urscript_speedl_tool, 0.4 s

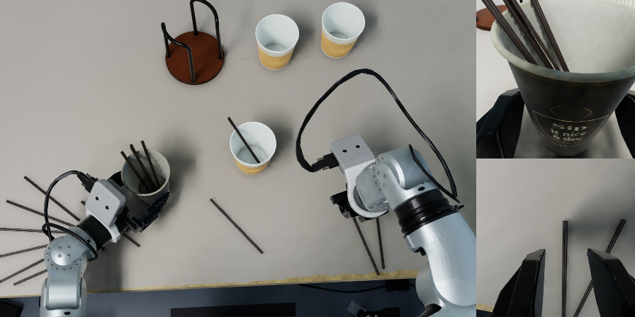R 181 899 228, -2 100 9, 94 -1 34, 28. L -139 898 265, 63 26 73, 76 -1 -65, 61. Camera 939, 0 95 32, 100 0 0

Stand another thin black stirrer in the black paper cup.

speedl(in_tool([-0.002, 0.001, 0.038, 0.00, -0.01, 0.00]), a=5) # right
rq_move(191) # right
speedl(in_tool([0.000, 0.000, 0.000, 0.00, 0.00, 0.00]), a=5) # left
rq_move(74) # left
